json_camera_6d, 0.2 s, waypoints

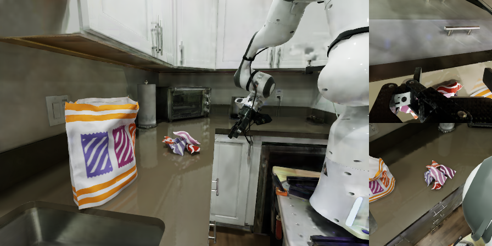R 229 71 870, -56 82 -10, 2 -11 -99, 88. Camera 308, 1 -98 -21
{"arm": {"position": [0.229, 0.071, 0.870], "rotation": [0.825, 0.563, -0.047, 0.017, -0.109, -0.994], "gripper": 0.088}}

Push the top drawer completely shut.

{"done": true}
